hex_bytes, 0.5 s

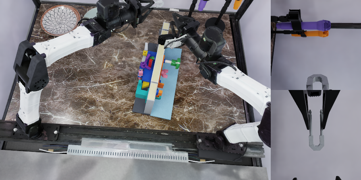R 157 602 538, -53 1 85, 5 -100 5, 39. L 70 600 603, 86 6 51, 5 -100 4, 24. Camera 926, 2 92 39, 100 -2 0

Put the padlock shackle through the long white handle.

99A84170B79A95B9E1C5166C85357E6D56AA8A5DB4
